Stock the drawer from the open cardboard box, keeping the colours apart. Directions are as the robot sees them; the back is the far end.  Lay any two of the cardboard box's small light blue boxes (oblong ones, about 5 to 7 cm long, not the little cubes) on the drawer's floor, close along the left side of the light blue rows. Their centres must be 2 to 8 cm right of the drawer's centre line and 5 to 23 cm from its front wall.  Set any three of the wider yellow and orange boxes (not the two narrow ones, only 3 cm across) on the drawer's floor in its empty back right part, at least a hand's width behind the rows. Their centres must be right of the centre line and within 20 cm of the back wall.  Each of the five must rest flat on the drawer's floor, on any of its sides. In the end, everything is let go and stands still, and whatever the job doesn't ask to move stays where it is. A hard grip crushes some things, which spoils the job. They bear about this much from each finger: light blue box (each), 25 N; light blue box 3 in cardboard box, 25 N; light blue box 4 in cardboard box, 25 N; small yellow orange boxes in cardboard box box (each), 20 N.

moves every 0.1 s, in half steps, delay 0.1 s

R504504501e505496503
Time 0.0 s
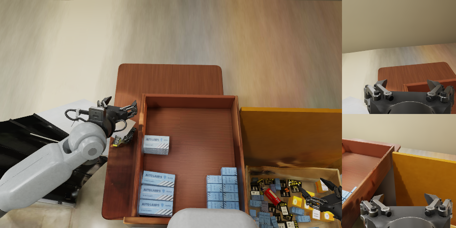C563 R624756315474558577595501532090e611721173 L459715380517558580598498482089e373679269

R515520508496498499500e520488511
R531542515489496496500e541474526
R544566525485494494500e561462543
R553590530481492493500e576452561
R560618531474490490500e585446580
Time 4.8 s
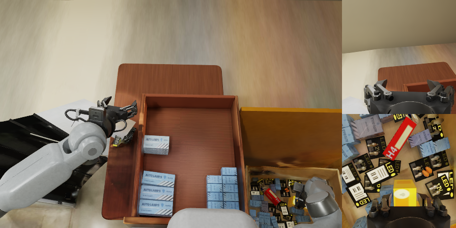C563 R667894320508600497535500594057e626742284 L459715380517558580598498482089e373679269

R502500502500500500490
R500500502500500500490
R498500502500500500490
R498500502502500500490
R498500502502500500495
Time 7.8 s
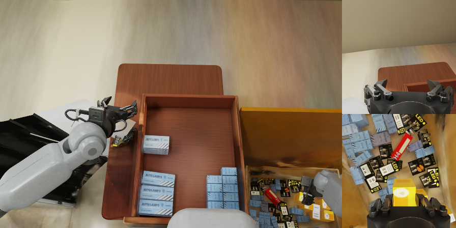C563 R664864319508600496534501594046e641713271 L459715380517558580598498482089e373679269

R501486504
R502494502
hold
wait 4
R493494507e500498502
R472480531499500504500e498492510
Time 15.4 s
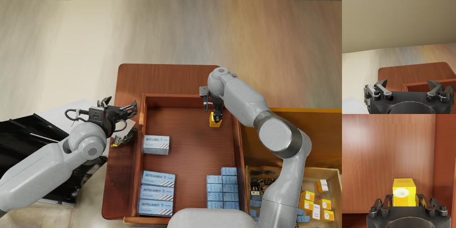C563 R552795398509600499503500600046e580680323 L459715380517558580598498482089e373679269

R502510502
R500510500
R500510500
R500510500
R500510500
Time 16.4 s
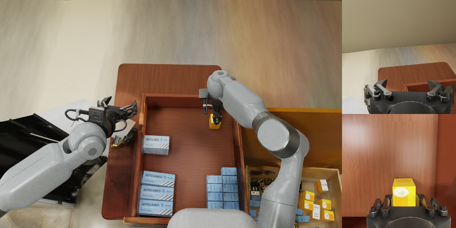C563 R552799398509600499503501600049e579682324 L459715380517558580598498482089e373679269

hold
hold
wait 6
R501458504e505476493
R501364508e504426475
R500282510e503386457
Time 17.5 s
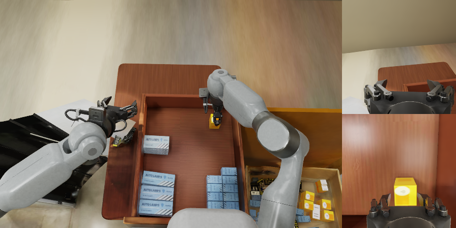C563 R552794397509600497503503600061e579680323 L459715380517558580598498482089e373679269

R500298512508500501500e503394457
R499394508506500501500e502444473
R500472500
hold
hold
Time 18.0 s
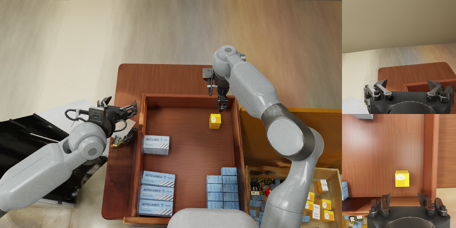C563 R552765398508600499503500600061e580665317 L459715380517558580598498482089e373679269

hold
R524506498501498496500e512498496
R586520491500494490500e539498488
R668542474499490482500e579498473
R737564447496486476500e615502456
R762586404490478475500e638510436
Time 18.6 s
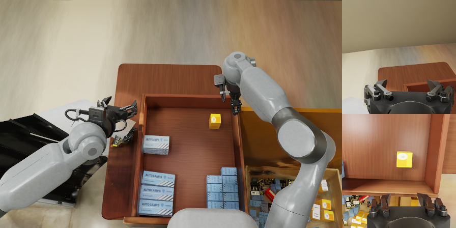C563 R568769397516599501497500600061e586664315 L459715380517558580598498482089e373679269

R755608359483472482500e651520416
R716628318477466494500e652530399
R659642287472464504500e644542386
R588646274472462515500e627552381
R522638282475464524500e607556384
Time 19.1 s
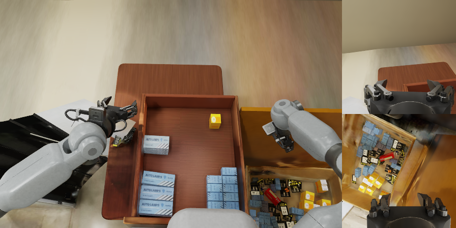C563 R626800358530595493464518592061e621671293 L459715380517558580598498482089e373679269

R476614307480468529500e583554394
R454584349486476527500e559546414
R459548409493488519500e534530446
R478518463498496510500e514514475
R493502495
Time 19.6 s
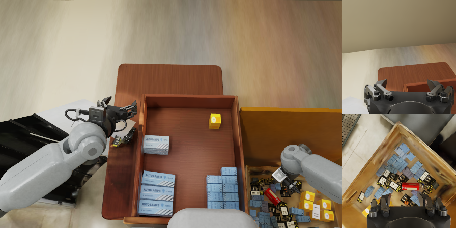C563 R622821321515598485441521578061e638681274 L459715380517558580598498482089e373679269

R497500505
hold
hold
hold
hold
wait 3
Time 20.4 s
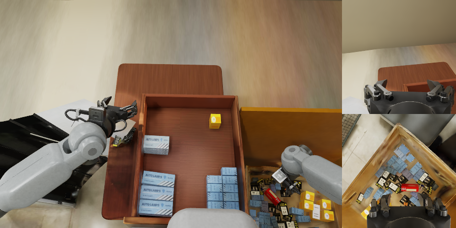C563 R622821321514598485441520578061e638682274 L459715380517558580598498482089e373679269

R507506503502500500500e500502500
R523522515506502497500e499508506
R550546524509504493500e499520516
R576568533515502490500e498530525
R597586537518500487500e496540529
R619596534518498485500e495550533
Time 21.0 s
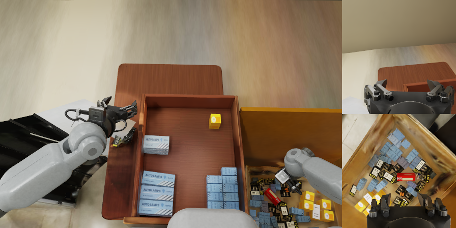C563 R632831329519598496442514580061e638686276 L459715380517558580598498482089e373679269

R634602530518492483500e493560533
R641604522519486479500e493568531
R639602509519478479500e492576526
R626598492515470481500e493580519
R616590478510466484500e492580511
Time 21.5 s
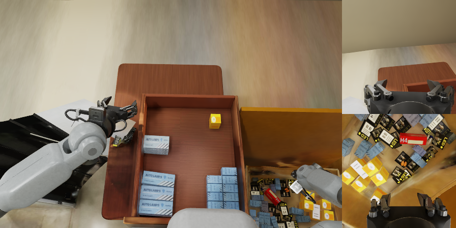C563 R664855339531593519433507574061e636701283 L459715380517558580598498482089e373679269

R596584469506462489500e493580505
R574574458503460491500e493578497
R554568447499462492500e494570491
R536558444495464497500e494562489
R522548446494468499500e494552489
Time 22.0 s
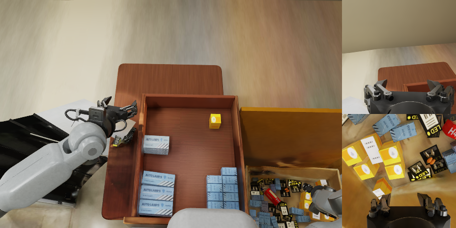C563 R682872333528589535413508548061e635718283 L459715380517558580598498482089e373679269

R517534455496476499500e496538488
R508522470496486501500e497524492
R502510486498494500500e498510498
hold
hold
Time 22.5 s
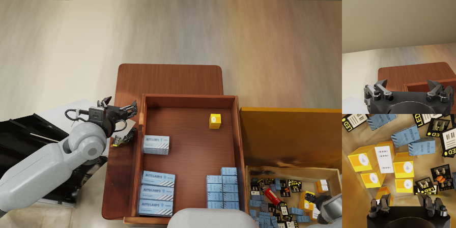C563 R685878325523590537407509534061e634726281 L459715380517558580598498482089e373679269

hold
hold
R500514502
R503526504500502500500
R503532504
R498524502
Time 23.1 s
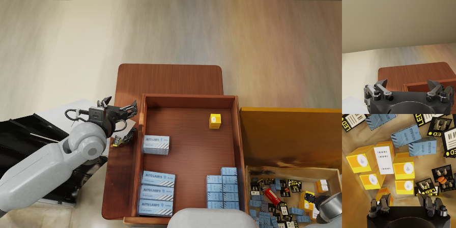C563 R685881326523590537407509535061e633729282 L459715380517558580598498482089e373679269

R501524504
R503526506
R501530506500502500500
R501530504
R501530506
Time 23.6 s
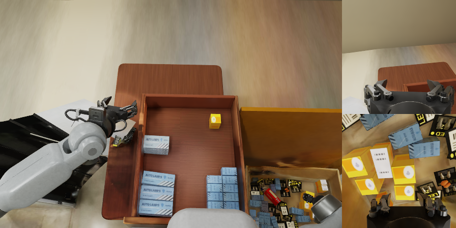C563 R686887326523590537407509536061e629737282 L459715380517558580598498482089e373679269

R503530506
R501520504
R498516502
R501514504
R500510502500500500495
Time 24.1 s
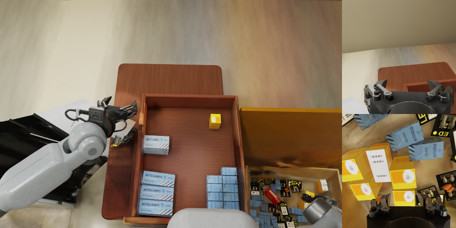C563 R687892327523590537407509536061e626745281 L459715380517558580598498482089e373679269

R498504500500500500495
R500500502500500500490
R500500502500500500490
R500500502500500500490
R500500500500500500490
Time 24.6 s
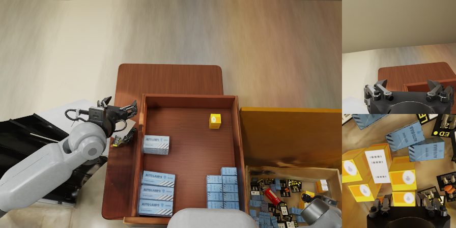C563 R686893328523590537407510536052e625747281 L459715380517558580598498482089e373679269

R500500502500500500490
R500500502500500500490
R500500502500500500495
R500500502500500500495
R500488500500500500495
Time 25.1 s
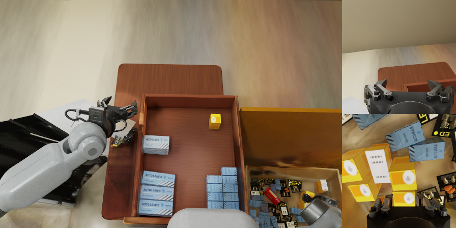C563 R687893328523590537407510536048e625746281 L459715380517558580598498482089e373679269

R498476500500500500505
R504466501
R511462504
R509462503
R509464503
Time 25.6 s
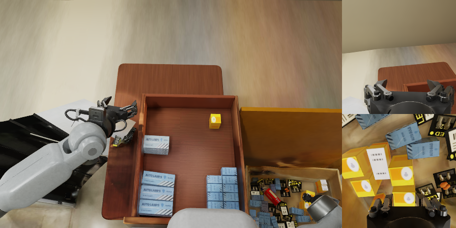C563 R685888327523590536407509535048e628739282 L459715380517558580598498482089e373679269

R508472501
R508472501
R504470499
R504464501
R504464499
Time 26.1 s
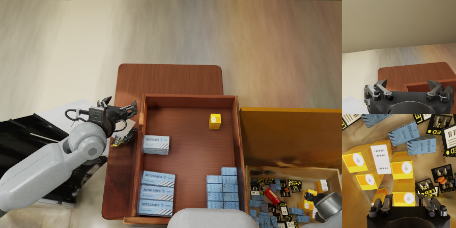C563 R685882327523590536407509535048e632731283 L459715380517558580598498482089e373679269

R506464499
R506464499500504500500
R506464501
R502464500498504500500
R499466496496504503500
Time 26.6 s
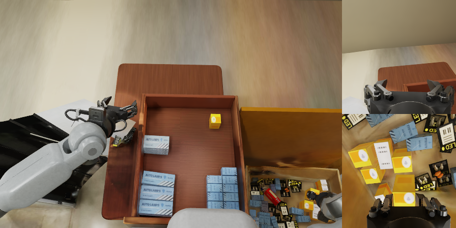C563 R685875327523591535407509536048e635721281 L459715380517558580598498482089e373679269

R498466498496506503500
R500466498496506503500
R498466498496506503500
R500464498496506503500
R497466496496506503500
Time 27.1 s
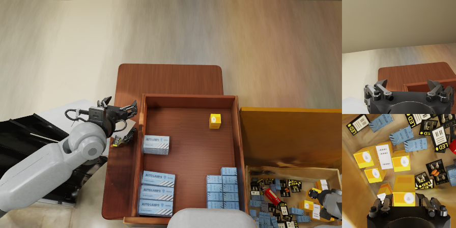C563 R683868326522593531408509539048e638713279 L459715380517558580598498482089e373679269

R500476500
R498478500498504502500
R497474494496506503500
R497468496496508503500
R495466497497508505500
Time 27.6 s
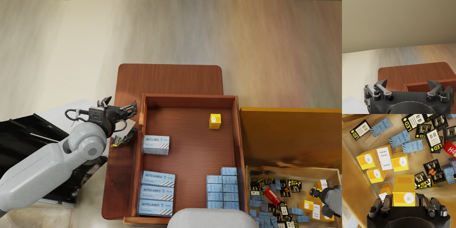C563 R682861325521594526410508542048e640706275 L459715380517558580598498482089e373679269

R496466499497506505500
R498466498497506505500
R496468499497506505500
R500478500
R498478500498504502500
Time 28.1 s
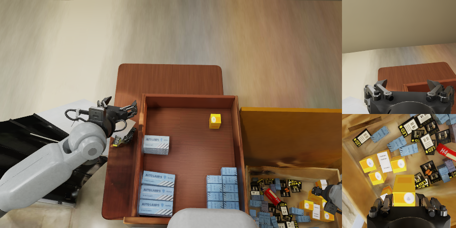C563 R680854324518596521412506546048e642700270 L459715380517558580598498482089e373679269

R497476492496506503500
R495470497498506502500
R494468499498506502500
R494468499498506502500
R494468499499504504500
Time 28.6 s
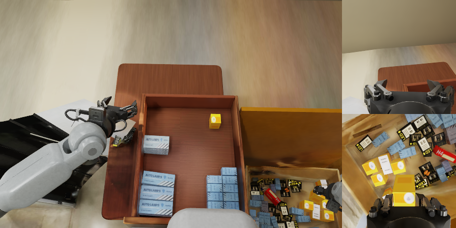C563 R679848322517597517413506550048e644697265 L459715380517558580598498482089e373679269

R493470497497504505500
R498480500
R499490506e506508473
Re506512477
hold
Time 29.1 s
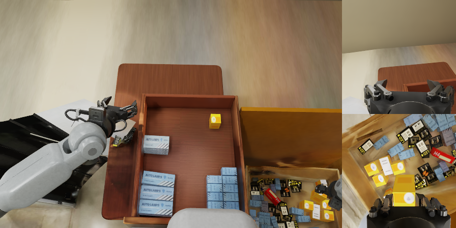C563 R678843322515598515414506551048e645695260 L459715380517558580598498482089e373679269

hold
hold
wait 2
R484486529504500501500e499496504
R446444606511500504500e493480521
R384380702521498507500e485456545
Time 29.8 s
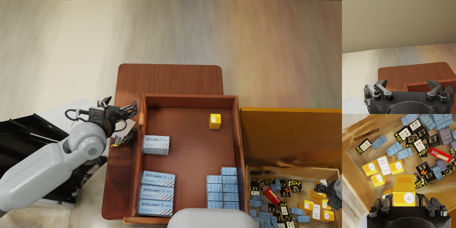C563 R676842324514598515415504552048e645695259 L459715380517558580598498482089e373679269

R409400666519494505500e486464539
R367362683520488509500e479450546
R304308697518488511500e468430554
R337334673520486509500e472442543
R317320638517478507500e468434539
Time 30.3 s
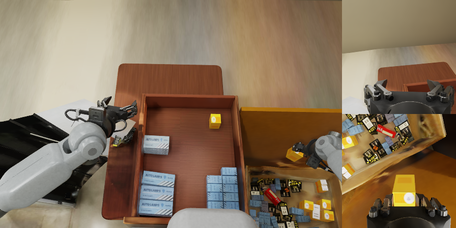C563 R642809368506595531413490548048e640684269 L459715380517558580598498482089e373679269

R280302597509476507500e457420537
R320332589513476506500e466436530
R344354551510476500500e465440520
R356376510502478500500e466444515
R361380516506476499500e470450513
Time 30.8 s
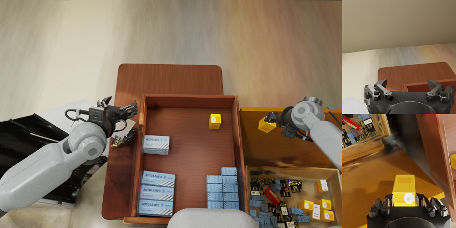C563 R601773385496593536407483532048e633670276 L459715380517558580598498482089e373679269

R443444509504490497500e485476504
R488488502
hold
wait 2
R491498509501498496500e491496509
R468494529502496490500e471486537
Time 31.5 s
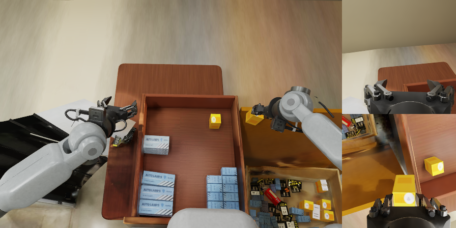C563 R589762386493593537405483525048e629665277 L459715380517558580598498482089e373679269

R425492552505490481500e441478574
R374500564506484477500e411480605
R323514560504480477500e388492623
R292534543501478480500e376508625
R282546520500476486500e376522613
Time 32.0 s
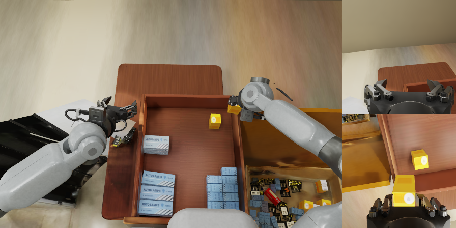C563 R569761398505591541402497518048e615661295 L459715380517558580598498482089e373679269

R307548498499478492500e396526585
R371536488499486496500e431522551
R440518491e469510523
R484506499
hold
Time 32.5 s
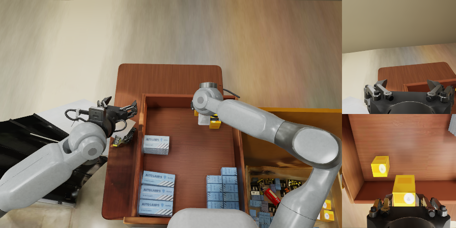C563 R533769400506590542400504504048e594666312 L459715380517558580598498482089e373679269

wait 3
R498512500
R500524500
R500532498
R502534498
R499536496
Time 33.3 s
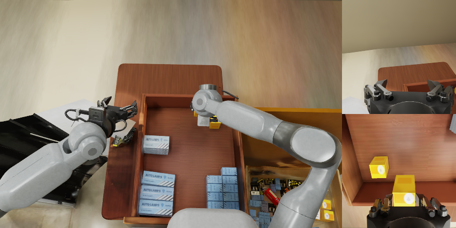C563 R532772400506590543400504505048e594668314 L459715380517558580598498482089e373679269

R501536496
R501536496
R502528498
R500526498
R500528500
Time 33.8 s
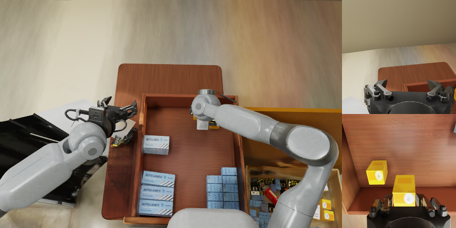C563 R532779400506590543400504505048e593671315 L459715380517558580598498482089e373679269

R502534498
R504536497
R502534498
R502530498
R502528498
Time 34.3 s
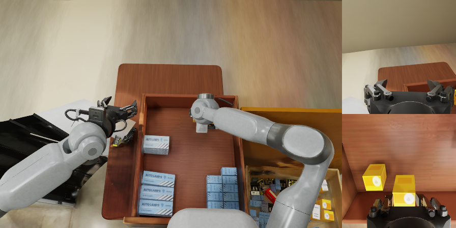C563 R532786400505590543400504505048e592674317 L459715380517558580598498482089e373679269

R502524500
R502522500
R502520500
R502520500
R502518500
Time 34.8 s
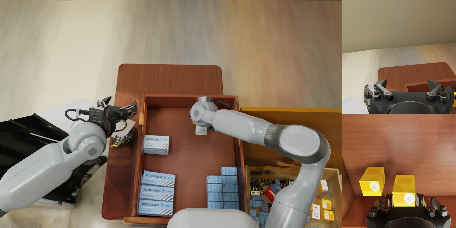C563 R532791400506590542400504505048e591677318 L459715380517558580598498482089e373679269

R502516500
R502514500
R502514500
R502512500
R502512498
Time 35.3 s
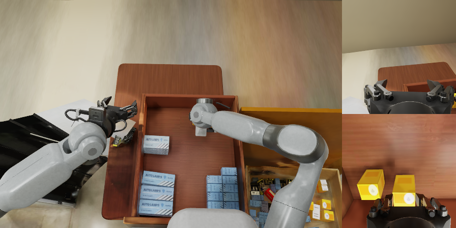C563 R532794400506590542400504505048e591678319 L459715380517558580598498482089e373679269

R502510500
R502512500
R502512500
R502514500
R502512500
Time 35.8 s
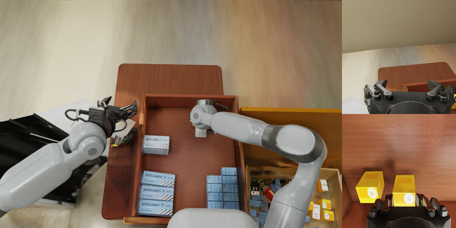C563 R532797400506590542400504505048e590679320 L459715380517558580598498482089e373679269

R502512500
R502512500
R502510500
R502506500498500500516
R500504500498500500516
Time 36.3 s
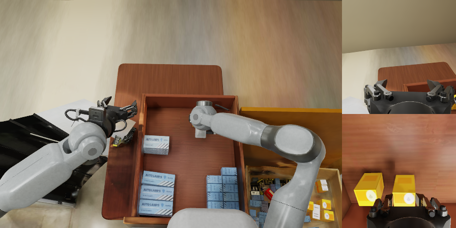C563 R532799400506590542400504505049e590681320 L459715380517558580598498482089e373679269

R500502498500500500513
hold
R502502498
hold
hold
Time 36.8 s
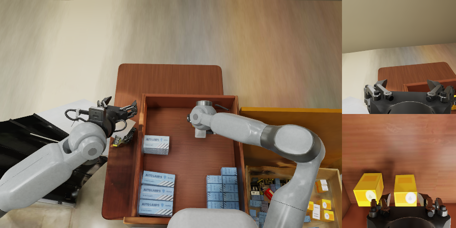C563 R532799400505590542400504505063e590679320 L459715380517558580598498482089e373679269

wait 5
R500450502e508474489
R500354502e521426464
R495316507e523410456
R492376515507500503500e513444470
R497462505
hold
